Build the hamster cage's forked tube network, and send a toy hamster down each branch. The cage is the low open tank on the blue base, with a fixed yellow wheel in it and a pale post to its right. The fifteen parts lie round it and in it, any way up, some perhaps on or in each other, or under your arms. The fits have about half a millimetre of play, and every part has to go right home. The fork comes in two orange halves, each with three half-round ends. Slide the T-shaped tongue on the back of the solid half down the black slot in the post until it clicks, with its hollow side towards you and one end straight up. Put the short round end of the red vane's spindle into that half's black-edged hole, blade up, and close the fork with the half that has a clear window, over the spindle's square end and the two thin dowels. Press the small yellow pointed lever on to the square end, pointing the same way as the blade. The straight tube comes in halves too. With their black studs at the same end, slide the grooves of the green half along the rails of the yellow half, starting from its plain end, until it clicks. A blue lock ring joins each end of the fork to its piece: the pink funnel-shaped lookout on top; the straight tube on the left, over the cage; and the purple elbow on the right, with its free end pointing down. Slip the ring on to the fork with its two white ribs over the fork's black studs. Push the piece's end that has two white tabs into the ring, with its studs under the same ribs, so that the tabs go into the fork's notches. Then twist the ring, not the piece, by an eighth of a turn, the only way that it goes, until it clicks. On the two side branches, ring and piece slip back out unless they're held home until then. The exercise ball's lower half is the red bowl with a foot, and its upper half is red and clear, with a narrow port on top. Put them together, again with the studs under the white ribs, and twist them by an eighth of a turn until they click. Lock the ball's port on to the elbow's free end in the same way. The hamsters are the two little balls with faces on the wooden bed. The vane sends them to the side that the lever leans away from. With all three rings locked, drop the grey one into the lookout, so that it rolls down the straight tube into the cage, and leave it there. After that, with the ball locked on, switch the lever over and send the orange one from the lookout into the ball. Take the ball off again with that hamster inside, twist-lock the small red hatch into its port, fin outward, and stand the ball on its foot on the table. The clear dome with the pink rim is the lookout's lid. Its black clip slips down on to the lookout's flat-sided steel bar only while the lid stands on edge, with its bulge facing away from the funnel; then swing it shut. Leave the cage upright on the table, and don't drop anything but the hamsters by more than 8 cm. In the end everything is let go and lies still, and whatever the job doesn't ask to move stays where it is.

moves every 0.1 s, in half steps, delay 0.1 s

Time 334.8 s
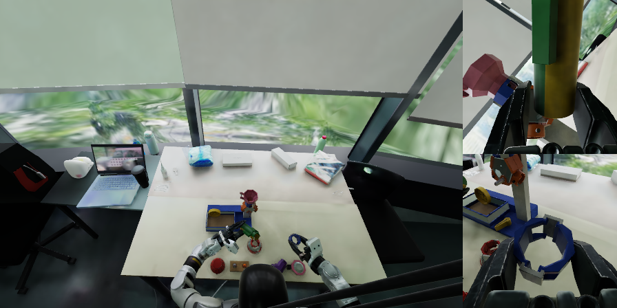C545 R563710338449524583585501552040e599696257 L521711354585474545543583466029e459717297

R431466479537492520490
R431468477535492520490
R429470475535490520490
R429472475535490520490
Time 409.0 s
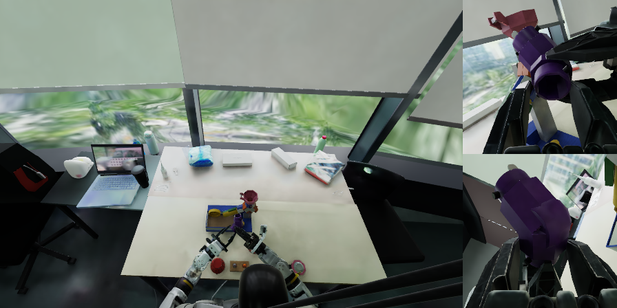C545 R506709348422480559508591541036e570727287 L506711349571475565570533436030e452719280

L500500500500500500509
hold
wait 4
L492502490
L483506485
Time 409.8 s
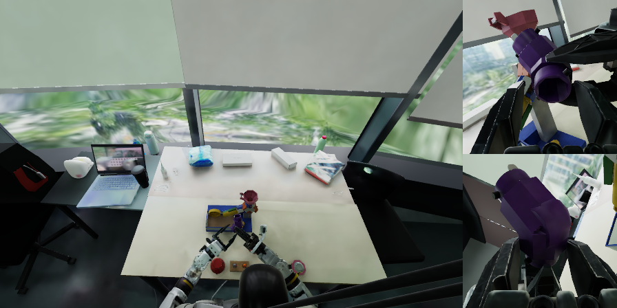C545 R506710348421481559508591541036e570727287 L506711348571475565570533436039e452719279

L481504483
L487498489
L488500493
L488502491
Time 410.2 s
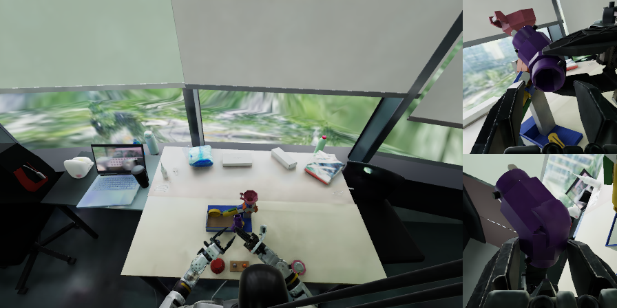C545 R506710348421481559508591541036e570727287 L504712346572475565570533436039e451719277

L486502491
L484502491
L484502491
L486502495
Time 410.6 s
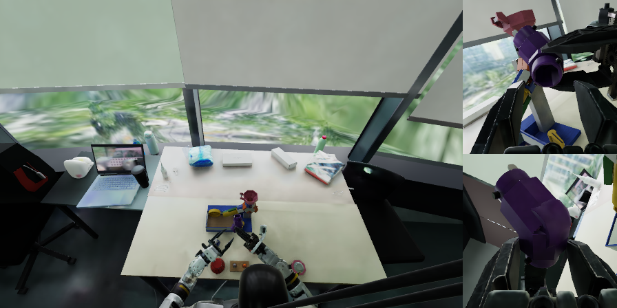C545 R506710348421481559508591541036e570727287 L502713344572475565569533436039e451718275

L490502498
L494502500
L494502502
L494502502
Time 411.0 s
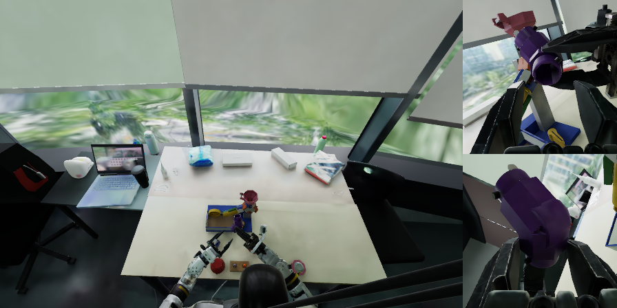C545 R506710348421481559508591541036e570727287 L501713343572474565569533436039e450718274

L496502502
L496502502
L496502502
L496502502
L494502502
L496502502
L496502500
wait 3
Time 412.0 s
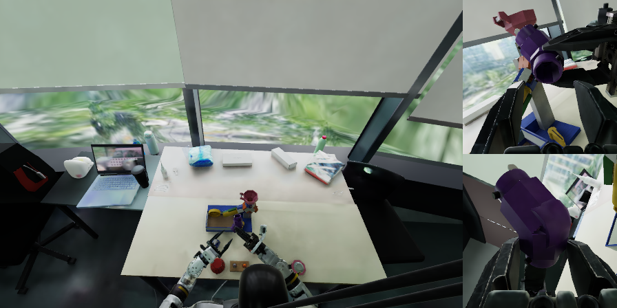C545 R506710348421481559508591541036e570727287 L501713343572475565570533436039e450717274

hold
R508500502512504491490 L498504502505506512515
R516500503523510481490 L496510502509514526515
R520502503531514475490 L496514502514520535508
R522504505533516472490 L496516500514522535500
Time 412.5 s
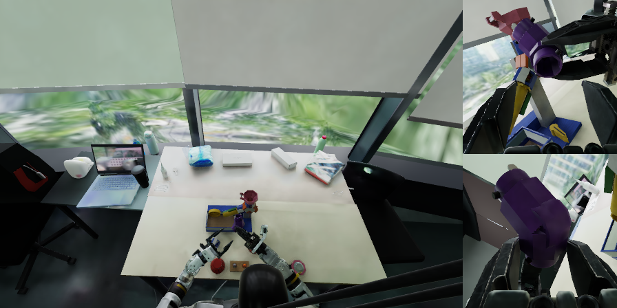C545 R507709349422480560515587548036e572727287 L501714343577479560563541434053e449716276

R522506503533516470490 L496518498514522537500
R522504505535516470490 L494518498514522537500
R522504503535516472490 L494518500514522539500
R522504505533518472490 L494518500514522537500
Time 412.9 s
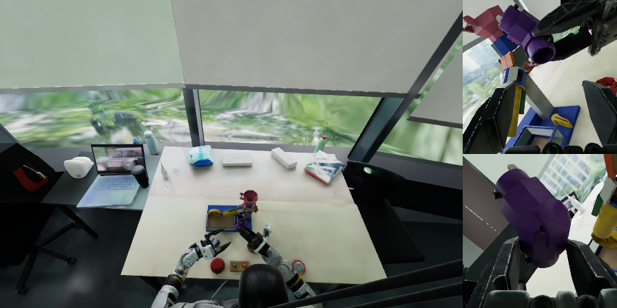C545 R511710349425481563533572562036e574726286 L500716343588493547542559431054e448713281

R522504505533518472490 L494522500512522539500
R522502505535516472490 L494522500512522539500
R522504505535516470490 L492522500514522539500
R524506505533518470490 L492522500514522537500
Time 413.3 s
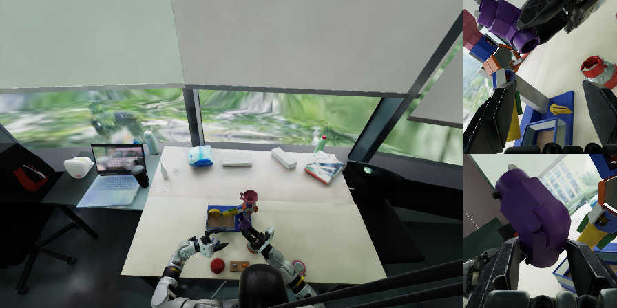C545 R514710350428479566549551570036e576726285 L499719343594510534517572433054e448710286

R524508507533518470490 L492522500514522537500
R526506507533518472490 L490522500512520539500
R526506507533518470490 L490522500512520539500
R526506507533518470490 L490520500512520539500
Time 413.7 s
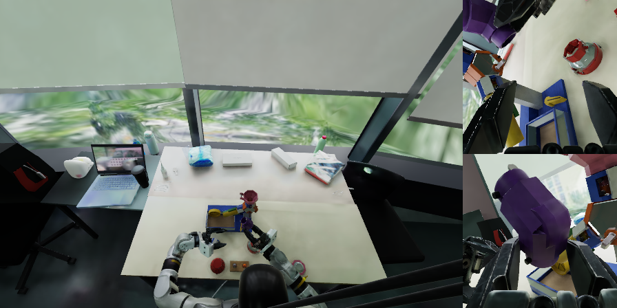C545 R518710351431477568562528573036e577725284 L499722343593528522491579439054e449707292

R526506507533518470490e502504490 L490520502514522537500
R526506507533520472490e500504490 L490520502514522537500
R522502507523514481490 L488520503514520537500
R514500505512508489490 L490522502512520537500
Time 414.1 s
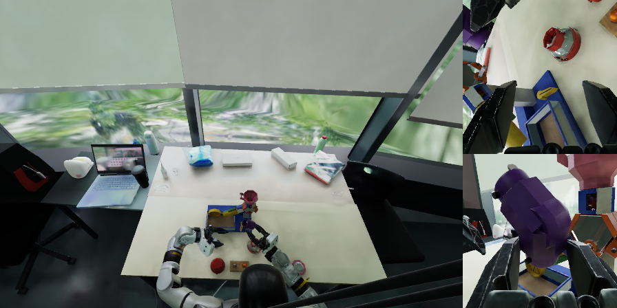C545 R521711351433474569571503570036e578725282 L497724343587547513465579449054e450705297

R510504506502504496490 L490520502512522537500
R508502506 L490518502514522539500
R508502506 L490520502514520539500
R508502506 L490520502514520539500
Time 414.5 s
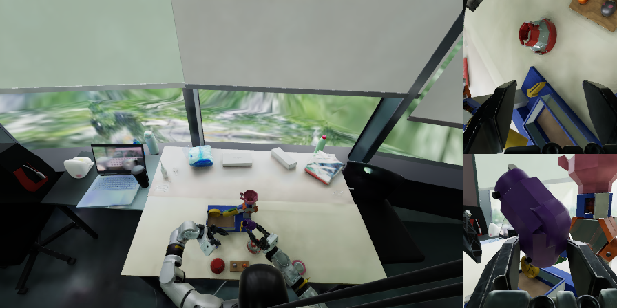C545 R522711351433474569572500569036e578725282 L496727343576565506442572462054e453702302

R508502506 L492516502514522537500
R508502504 L492516502514524537500
R508502504 L492516504514524537500
R506500504 L490516504514522537500e509470518
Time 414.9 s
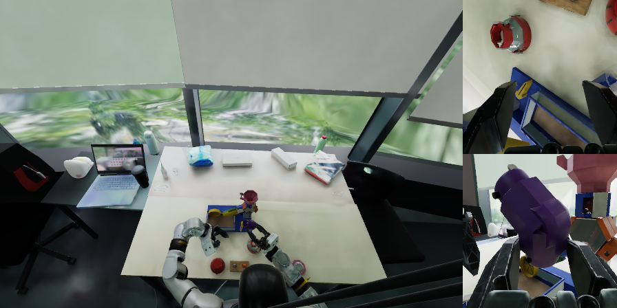C545 R522711351433474570572500569036e578725282 L494730343560580503423559477054e454699305

R504502504 L490514504514520539500e507466516
R504502504 L490518502514522539500
R504502502 L492518502512522537500
R504502502 L490514506514522537500
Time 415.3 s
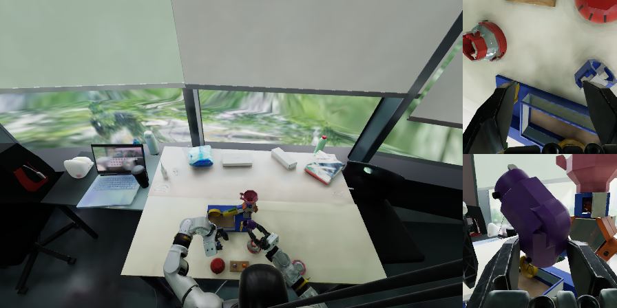C545 R522711351433474570572500569036e578725282 L493733343541591503409541493054e456695308

R504500502 L490512506516522539500
R504500502 L490512506516522539500e509476512
R504500502 L490510508516522539500e509472512
R504500502 L488512507516522537500
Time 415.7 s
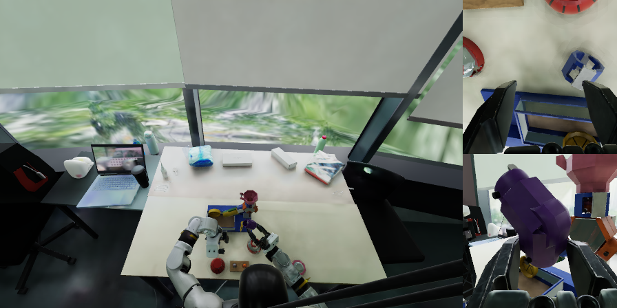C545 R522711351433474570572500569036e578725282 L491735344520598507402519510054e458693310

R504502502 L490516504516520537500
L492510508516522537500
L493506512518522539500e517480513
L491506512518520539500e517476513
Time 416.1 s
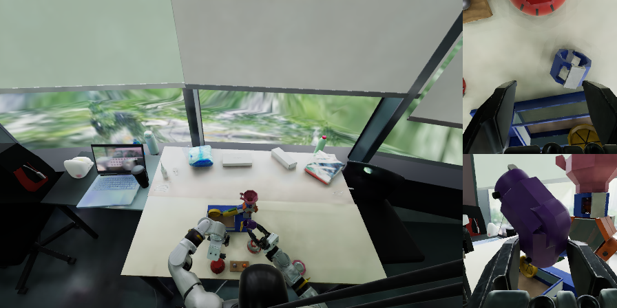C545 R522711352433474570572499569036e578725282 L490738344500599513403496525054e460692312

L488510511518520537500
L488512509516520535500
L490506510516518533500
L493502512516516531500
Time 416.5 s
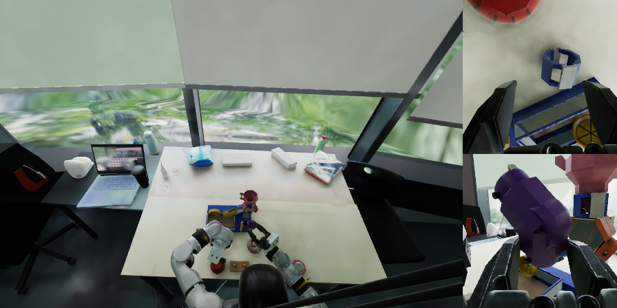C545 R522711352433474570573499569036e578725282 L488741344481596522411474537054e462690314

L497496512513510519500e512480509
L499494512508504510500e506478506
L498494510506498502500
L498498508
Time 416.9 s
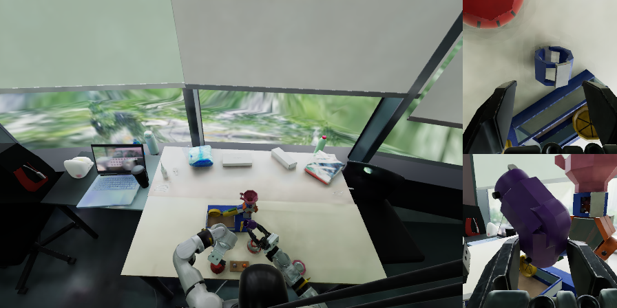C545 R522711352433474570573499569036e578725282 L487741344473592528417463541054e464688315

L500494510
L500494508
L500494508
L500494510
